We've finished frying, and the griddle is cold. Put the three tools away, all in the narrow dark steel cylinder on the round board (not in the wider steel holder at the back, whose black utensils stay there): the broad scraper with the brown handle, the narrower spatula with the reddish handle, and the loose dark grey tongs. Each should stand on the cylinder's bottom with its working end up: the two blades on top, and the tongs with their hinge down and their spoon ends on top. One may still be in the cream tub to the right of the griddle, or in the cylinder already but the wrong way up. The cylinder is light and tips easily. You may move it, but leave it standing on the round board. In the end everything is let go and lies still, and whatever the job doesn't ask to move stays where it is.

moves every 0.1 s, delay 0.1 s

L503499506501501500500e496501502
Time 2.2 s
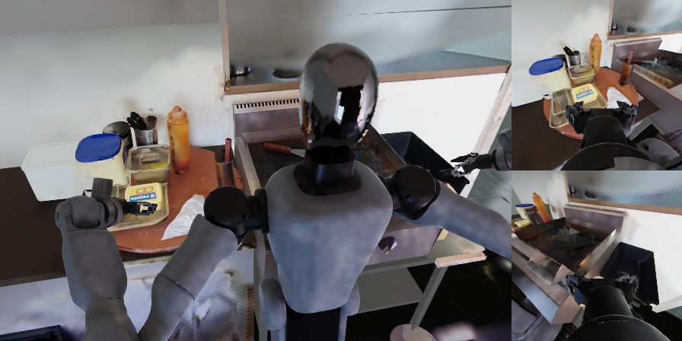C537 R664701516447561559574500567102e670670390 L413698469518557580598500478102e440668330

L511496522504503499500e486503509
L525490543507507498500e472505520
L539486559509510497500e460505531
L551481568510512497500e453503541
L561479571510513496500e449499550
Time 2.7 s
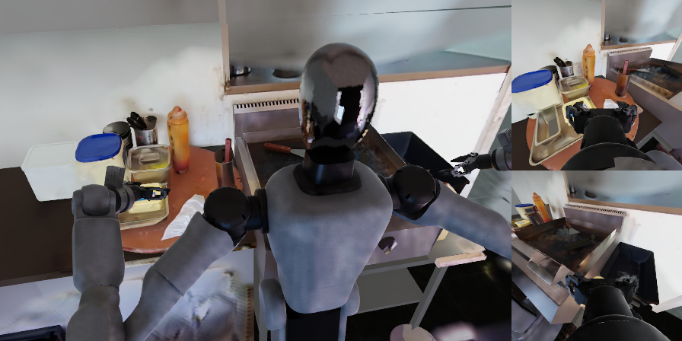C537 R664701516447561559574500567102e670670390 L424693488527548584595500469102e428668340

L568478569509513496500e449493558
L571481562506511496500e453486562
L571484553504510497500e459478564
L567490543502508499500e466472563
L558497534499506500500e475468558
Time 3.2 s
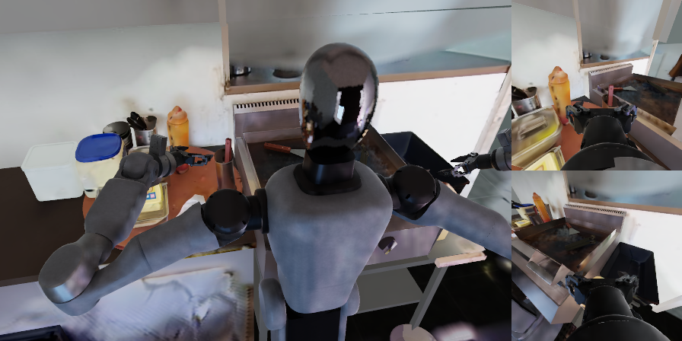C537 R664701516447561559574500567102e670670390 L461683523546535582587499451102e405660372

L548503525497504501500e482467551
L534506518497501503500e489470541
L523507511498501503500e494477529
L515505505e497487517
L505503502e499493507
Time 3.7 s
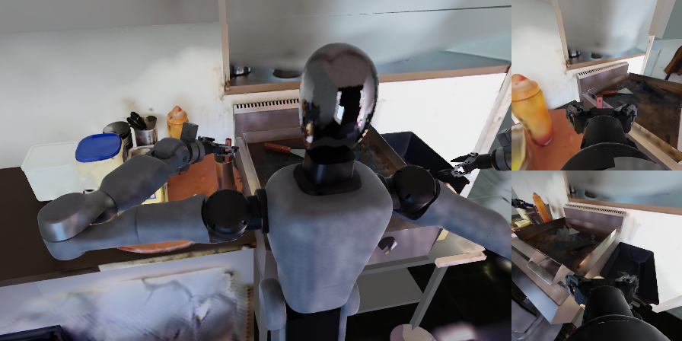C537 R664701516447561559574500567102e670670390 L477685531548539579585500448102e398648391

hold
hold
hold
hold
hold
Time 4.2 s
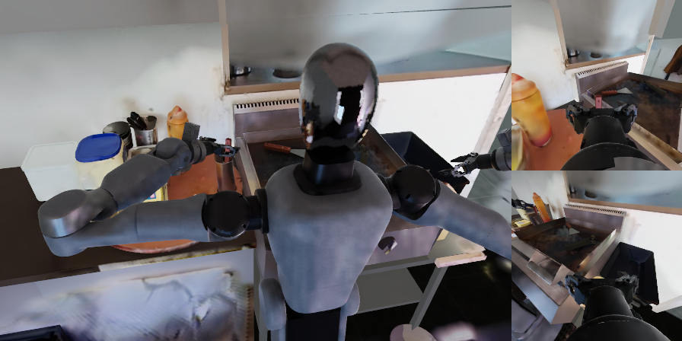C537 R664701516447561559574500567102e670670390 L478685532548539578585500448102e398647393

hold
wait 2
L500501502500499500483
L500502503500499500483
L502505504499500500460
L501508506499500500461
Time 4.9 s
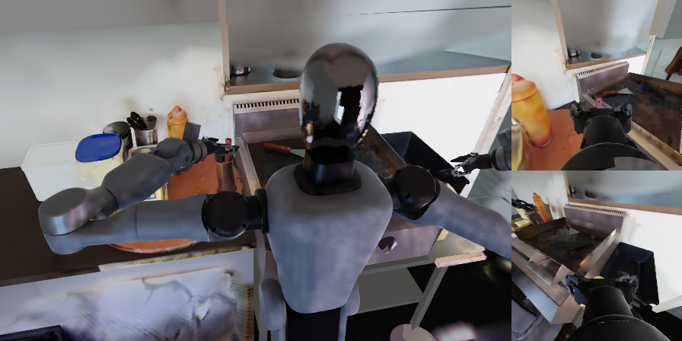C537 R664701516447561559574500567102e670670390 L478686533548539579586499449078e398646394

L500506504500500500460
L499503501500500500460
L499501500500500500461
L499501500500500500474
L500501500500500500489
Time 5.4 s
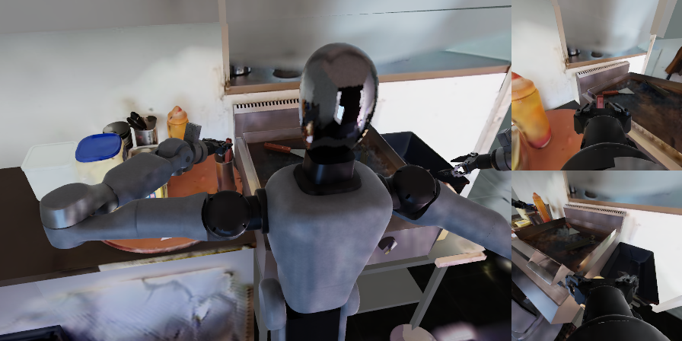C537 R664701516447561559574500567102e670670390 L478687534548539579586499449021e397645396

L500501500500500500489
L500501499499500501489
L500490499
L500478500
L501458501
L501447500
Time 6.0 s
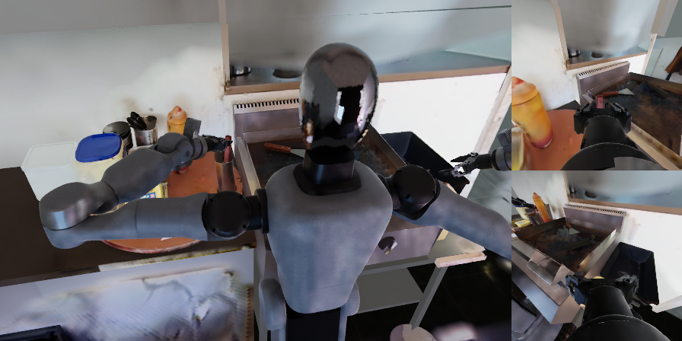C537 R664701516447561559574500567102e670670390 L478680534547541578586499449021e397644396

L501441501
L500441502
L499442502
L498442502
L497447502504500498490
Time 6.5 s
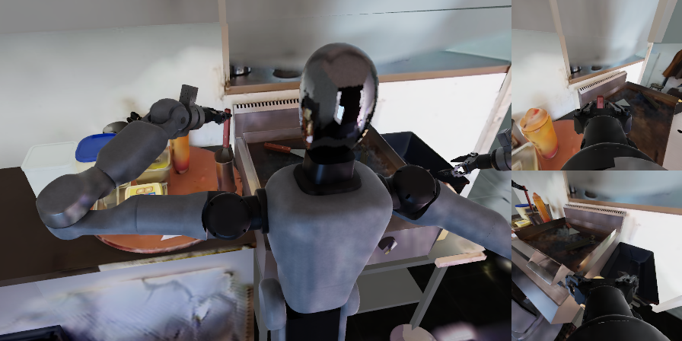C537 R664701516447561559574500567102e670670390 L479652534548541578586499448021e398641397

L496451502505500496490
L494463501506500493490
L493468501509499491490
L488477499510499488490
L488482496511500486490
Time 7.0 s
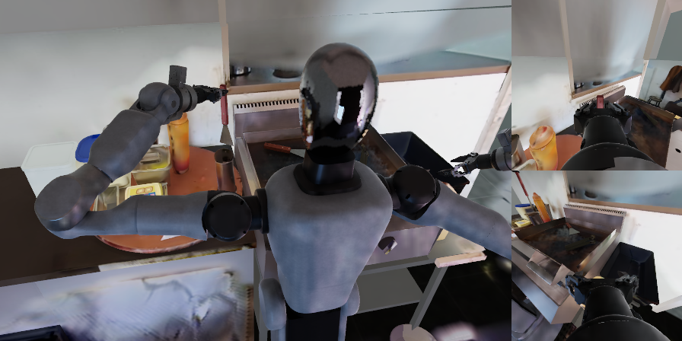C537 R664701516447561559574500567102e670670390 L475632534552522583585494448021e398644394

L485487494511500485490
L485487492511500486490
L483486491511499486490
L483485491511500485490
L482486490510500485490
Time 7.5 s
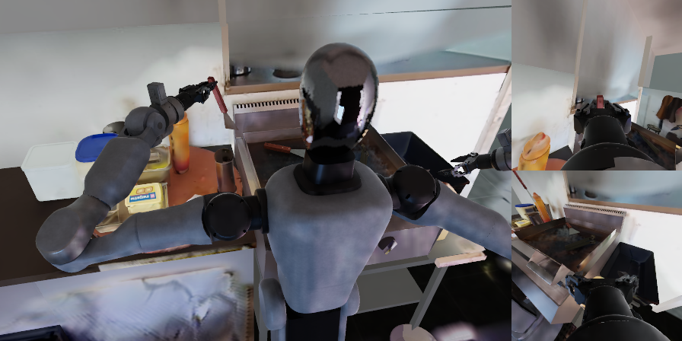C537 R664701516447561559574500567102e670670390 L467624531553490584582482446021e400657384

L480486490510499485490e507524486
L480485489511499485490e507523488
L483484488511500485490
L482484488511500485490
L481484488511500485490
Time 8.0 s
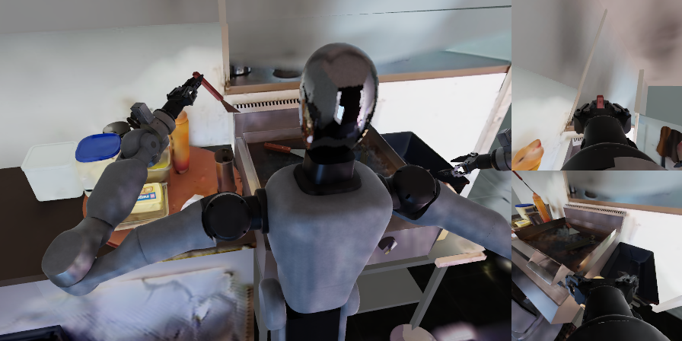C537 R664701516447561559574500567102e670670390 L457616525546460580576472442021e402666378

L480484489511500485490
L479484489511499485490
L479485488511499485490
L480485488512500486490
L481485489512500486490
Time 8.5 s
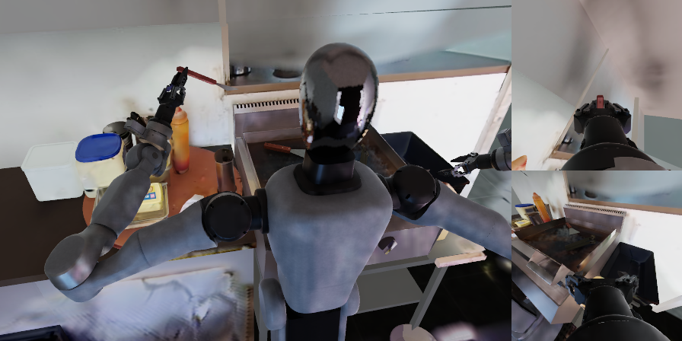C537 R664701516447561559574500567102e670670390 L446608519530434568568465436021e403668378

L481485489511499486490
L490491494506500492490
L499497499
L500498500e501505500
Le501506499
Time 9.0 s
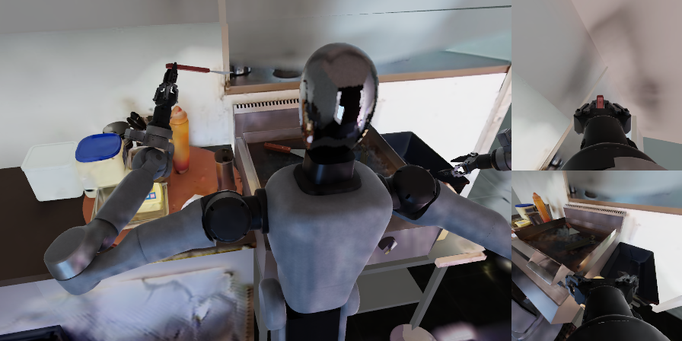C537 R664701516447561559574500567102e670670390 L442604516522424562564463432021e402666381

hold
hold
hold
hold
R500496507500500500489
R501491513501499500489
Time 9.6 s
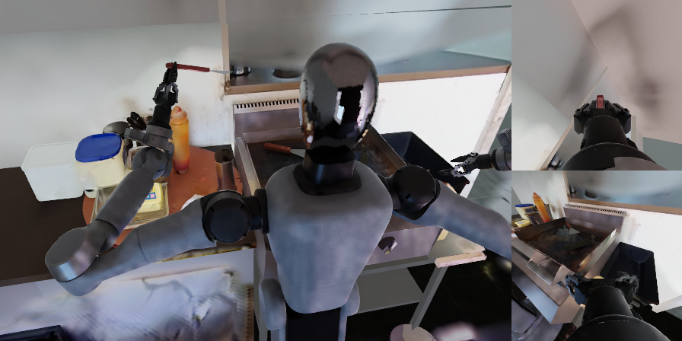C537 R664701516447561559574500567100e671669392 L441604516521424562564463432021e402667381

R498484523501498499477
R497480528501498499482e513477524
R492477531502497500488e513474526
R491482528500496499500
R494490517
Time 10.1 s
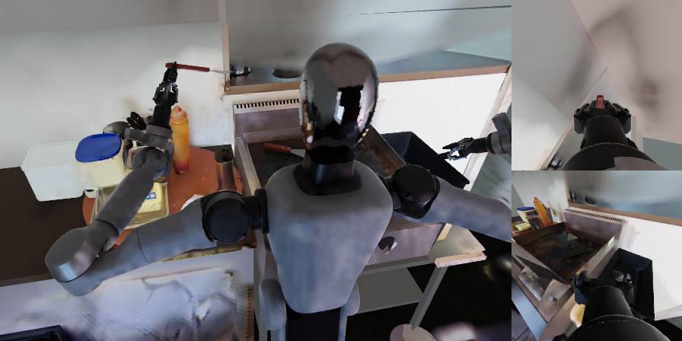C537 R661691530444560558571498571077e675663401 L441604516521424562563463432021e402667381

R498496506
R502500499
hold
hold
R497500503e501500502
R486499511500498501500e503497511
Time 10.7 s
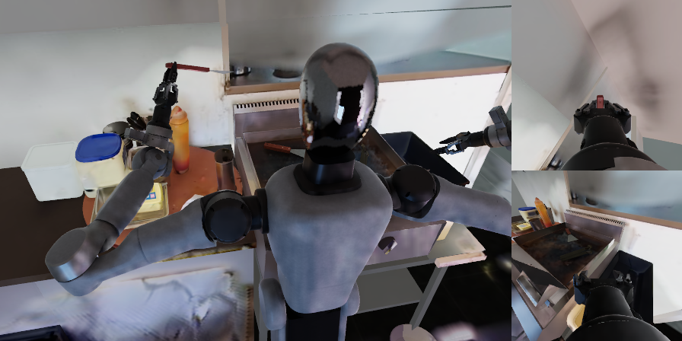C537 R660690531444560557570498571077e677661406 L441604516521424562563463432021e402667381

R469498523500494502500e505494524
R452498533500491501500e507490536
R439497539500489501500e506486546
R427498540499488501500e504481554
R417500539497487500500e500476561
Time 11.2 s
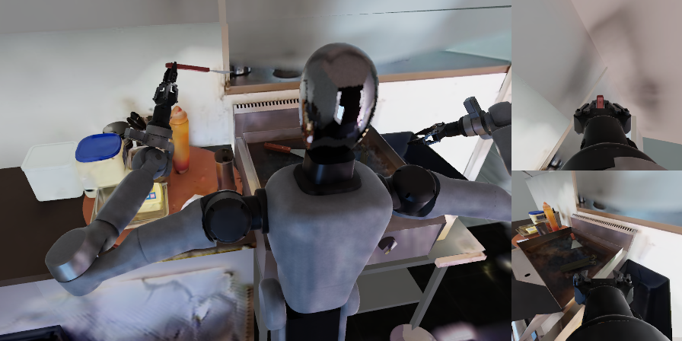C537 R636689548435558548560500580077e678654425 L441604516521424562563463432021e402667381

R410504534496487499500e494472566
R406508529495487497500e488469568
R405513521494487495500e480464569
R409515515495488493500e473459567
R416519509495489491500e466458562
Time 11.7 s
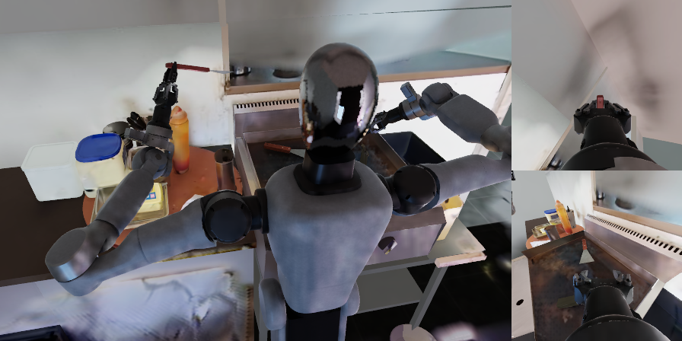C537 R589693563429565529542505591077e671639456 L441604516521424562563463432021e402667381

R425524502495491489500e460458557
R435525499496493487500e456458550
R446527496496494486500e453460543
R456527495497495486500e452464535
R468525497499497487500e454468527
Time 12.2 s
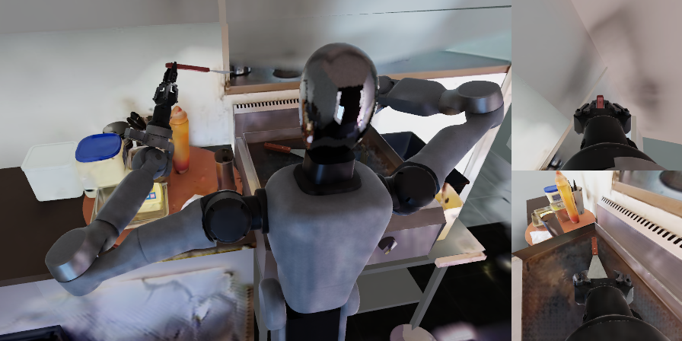C537 R559704563440579516533506594077e653621479 L441604516521424562563463432021e402667381

R478521497500498488500e459472520
R486517498501498489500e465477514
R491512498501499492500e474484509
R496507499500499495500e484491505
R499503500e493496502
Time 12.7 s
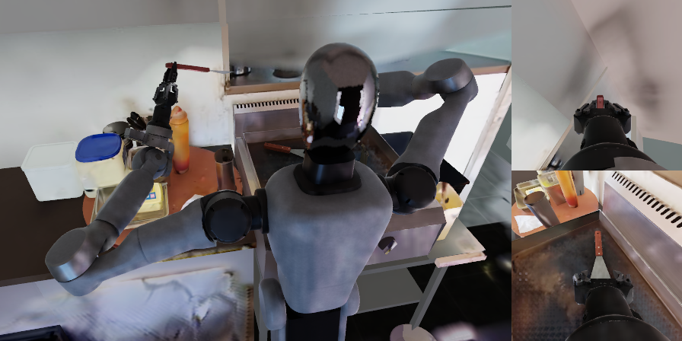C537 R550713562455588514530500595077e636609488 L441604516521424562563463432021e402667381

hold
hold
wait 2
R501503499
R501505499
R501505500
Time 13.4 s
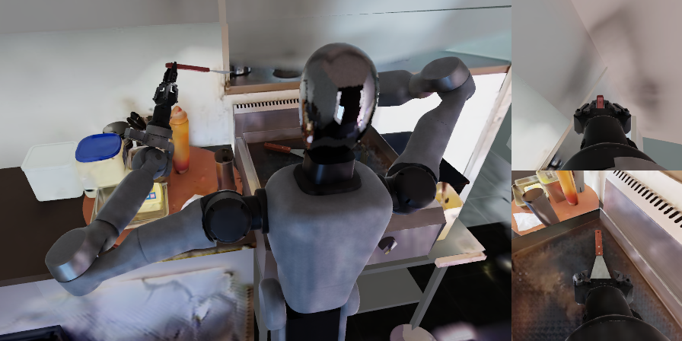C537 R550713562455588514530500595077e634608489 L441604516521424562563463432021e402667381

R501505500500499500500e491492501
R501506500e490491501
R503506501
R502505501501499500500
R501505501
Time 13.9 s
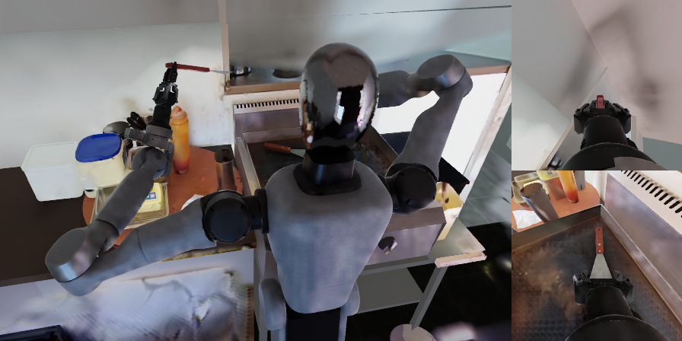C537 R550716562455588514528500596077e632607490 L441604516521424562564463432021e402667381

R501506500e494497502
R501506500e493496502
R501506500
R500505500500499500500
R500505499
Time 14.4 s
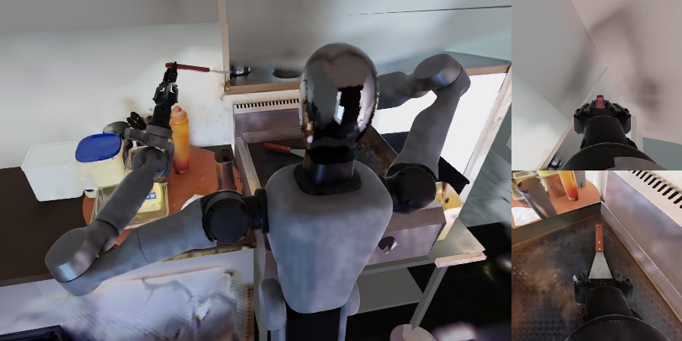C537 R551719562455588514528499596077e630606490 L441604516521424562564463432021e402667381

R500506500
R500506501
R500508500
R500500500
R500500500500500500500
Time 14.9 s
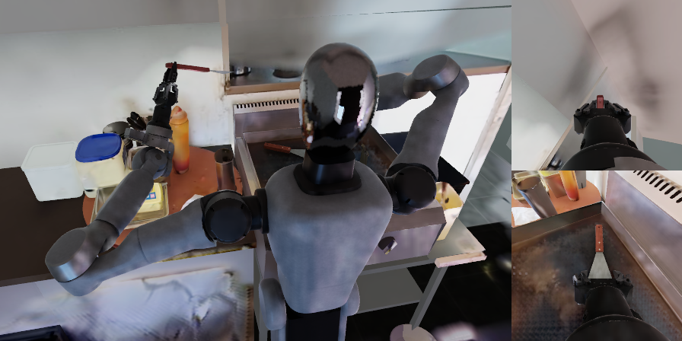C537 R550720563454588514527499596077e630607491 L441604516521424562564463432021e402667381

R500500500
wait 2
R501499499
R501497499
R501498499500500500471
R500498500500500500471
R500499500500500500480
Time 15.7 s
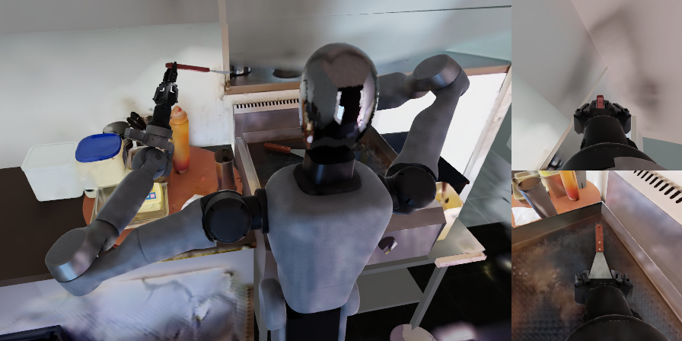C537 R550720563454588513527500596061e630607491 L441604516521424562564463432021e402667381

R500500500500500500487
R500500500500500500487
R500500500500500500487
R499489500
R498478500501499500490
R489467501506494501490
R481464499510489502490
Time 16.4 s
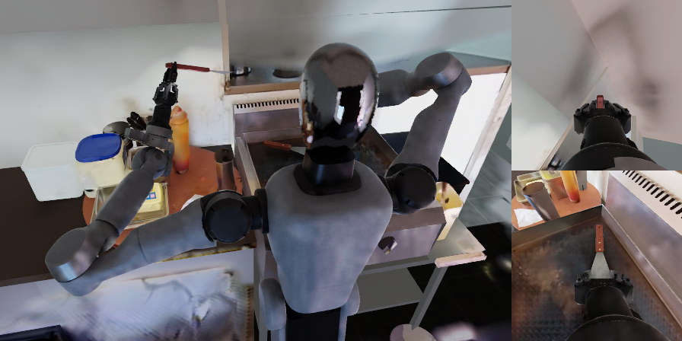C537 R550713563454588514524497597061e630604489 L441604516521424562564463432021e402667381

R475465496512486502490
R473468495512485502490
R471471494513485502490
R472472494513485502490
R472473493513485501490
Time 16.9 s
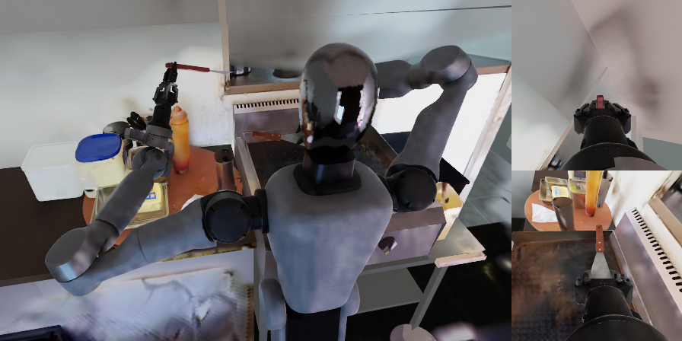C537 R538699561448583520501477597061e630598485 L441604516521424562564463432021e402667381

R472473493514485500490
R471474492514485500490
R471475491514485500490
R473476491514486500490
R473476490514486500490
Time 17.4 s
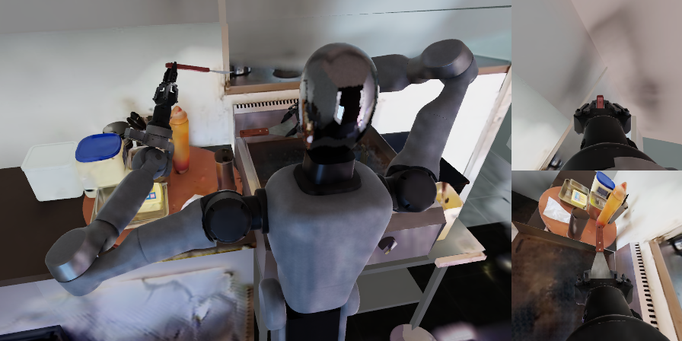C537 R525687558443578526476454586061e628593481 L441604516521424562564463432021e402667381

R473478489514486500490
R474479488514486499490
R475480487514486499490
R475479488514485499490
R477481487514486498490
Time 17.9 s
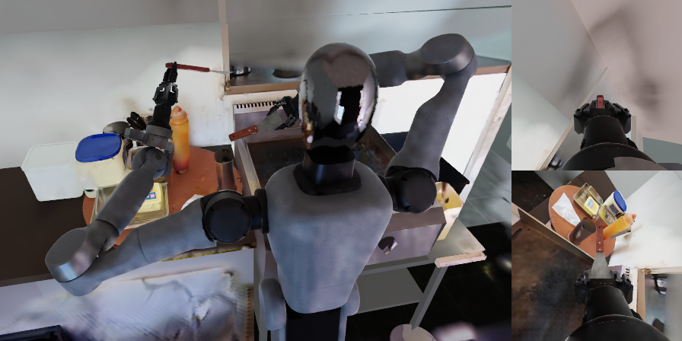C537 R513677553437572530456436562061e624588478 L441604516521424562564463432021e402667381

R477481487514487498490
R477482485514486498490
R478482486515486498490
R479482485515486498490
R479482484514486498490
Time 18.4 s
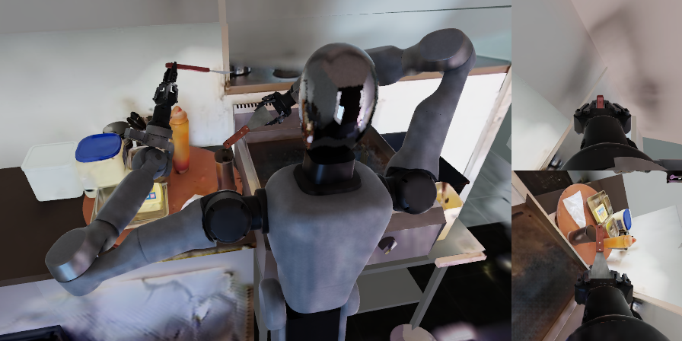C537 R502669547433567532441426531061e621584475 L441604516521424562564463432021e402667381

R480483485514487498490
R480483485514487498490
R481483483514486497490
R481482484515487497490
R481482484515487497490
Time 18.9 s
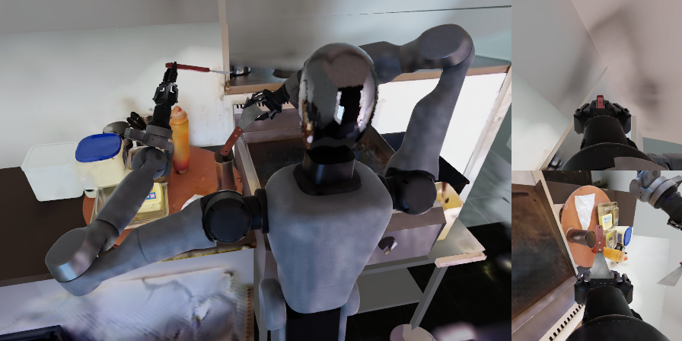C537 R492660540428562532433426492061e617579471 L441604516521424562564463432021e402667381

R482483484515487497490
R482483485515488497490
R483484484515488496490
R483483484515488496490
R483483485515488496490
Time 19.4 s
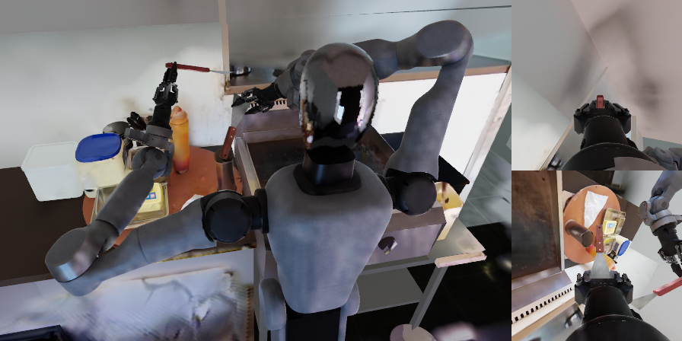C537 R484652533425558533434439457061e613575467 L441604516521424562564463432021e402667381

R483483486515488496490e497497497
R484484486516489496490e498498498
R484484489516490496490
R485485490516490496490
R485485493517491496490
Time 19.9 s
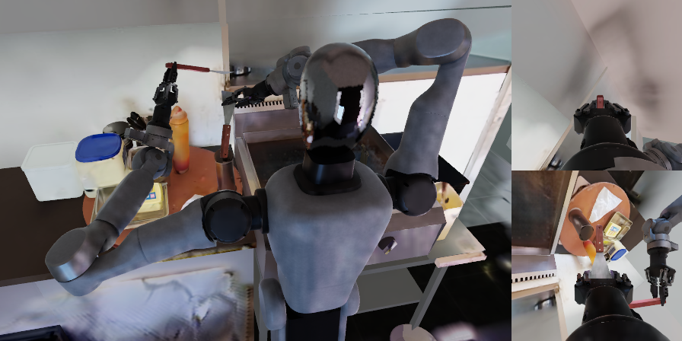C537 R476645527424555534440461430061e610573464 L441604516521424562564463432021e402667381

R486485496517492496490e495498499
R486487497518492496490e496500502
R487487500517493497490
R489491502517494496490
R489491503518493496490
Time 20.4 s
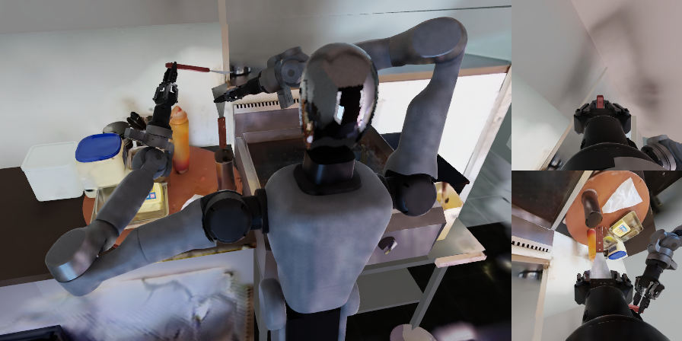C537 R471639528423549540448488415061e606571463 L441604516521424562564463432021e402667381

R494495502510496497490e498502505
R498499500e504505508
R498498499
R499498499
hold
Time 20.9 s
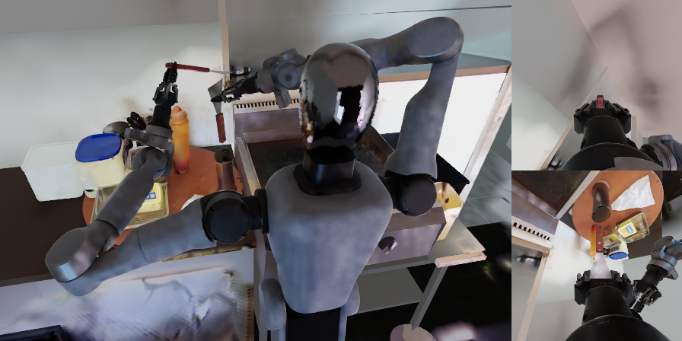C537 R469638528423547543452500412061e604571463 L441604516521424562564463432021e402667381

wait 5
R499511497
R498523494
R499537492
R500541494e498514525
R501542496e498518530
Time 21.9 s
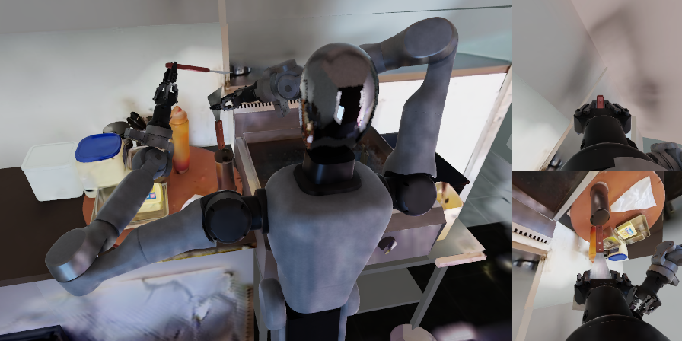C537 R468648527423546544451502413061e603573467 L441604516521424562564463432021e402667381

R499528495
R499527496
R499532499
R501543498e494521528
R501531498e500521526
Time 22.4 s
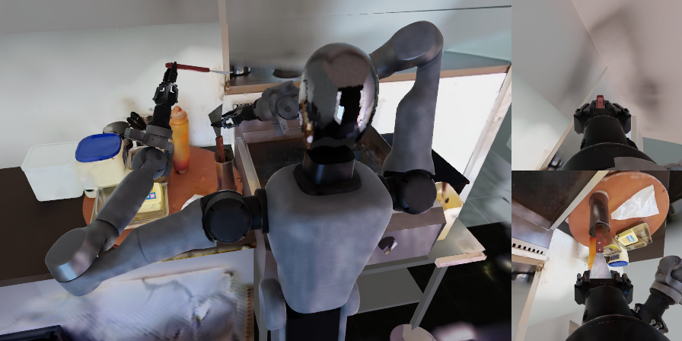C537 R468664527423546544452502413061e600580477 L441604516521424562564463432021e402667381

R500529497
R499531498
R501540498
R502530498e498522521
R502524498e503524522
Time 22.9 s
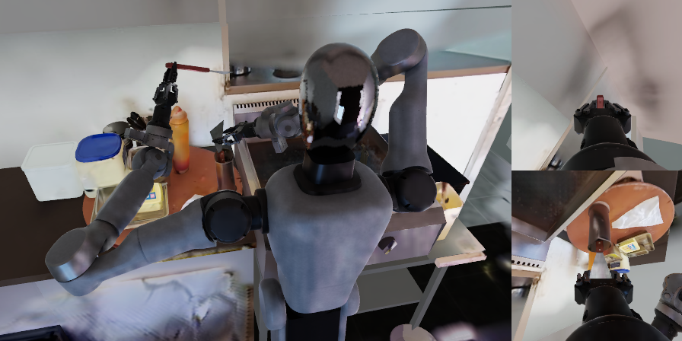C537 R468678526423547543452502412061e597588487 L441604516521424562564463432021e402667381

R500520498
R500520496
R501517498
R501515498e504519514
R501512498e507521515
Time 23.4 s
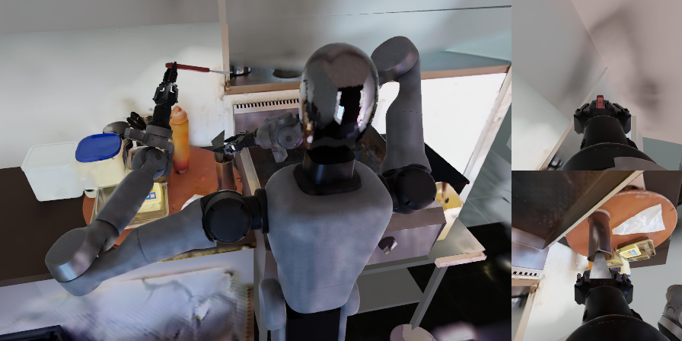C537 R468685526423547543452501412061e597595493 L441604516521424562564463432021e402667381

R500509498
R500507497
R500507498e504513508
R501508498e505516510
R500508498
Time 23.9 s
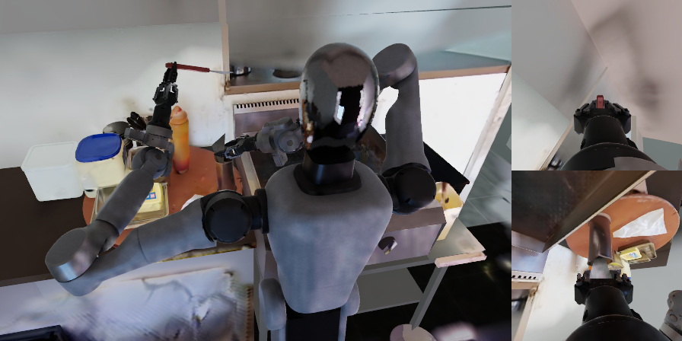C537 R468690526423547543452501413061e599602497 L441604516521424562564463432021e402667381

R500505498
R500502499
Re502506503
Re502506503
hold
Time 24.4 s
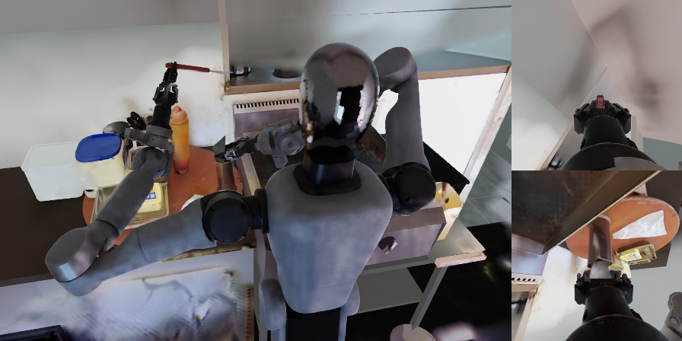C537 R468691526423547543452501412061e600605499 L441604516521424562564463432021e402667381

hold
hold
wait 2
R500501499500500501516
R500501499500500501516
R500501500500500500513
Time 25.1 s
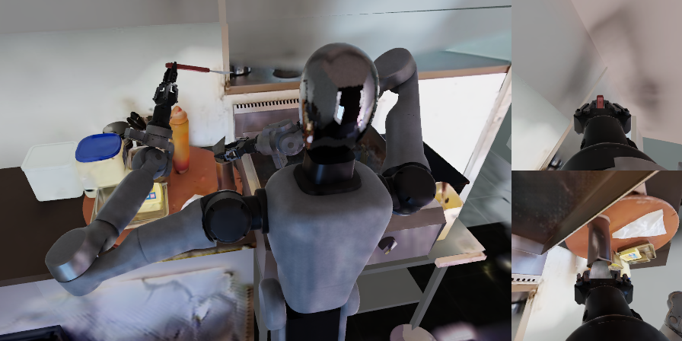C537 R468691526422546543452500412067e601605499 L441604516521424562564463432021e402667381

hold
hold
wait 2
R507495496
R514490492
R519486490498500496500
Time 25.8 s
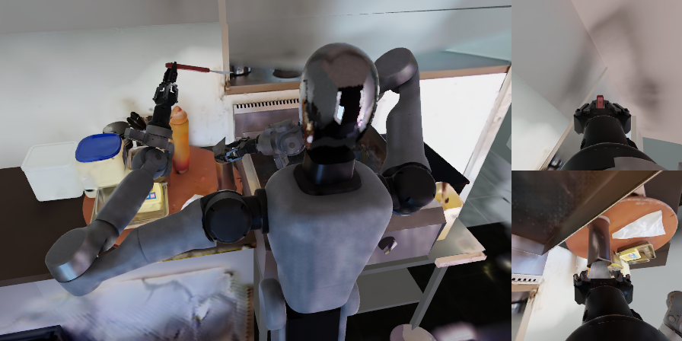C537 R471689524422546543452500412076e603604498 L441604516521424562564463432021e402667381

R520486488496500493500
R516482489496500492500e520485486
R515485490495500490500e515485486
R512486492494499489494
R510486495494499488494
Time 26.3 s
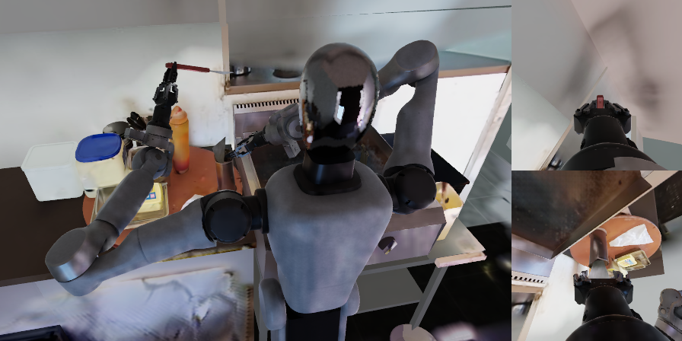C537 R480685518433564537452500412075e611597492 L441604516521424562564463432021e402667381

R504489500497500494500
R498492502
hold
hold
R499495500497502502500
R499490500494503504500
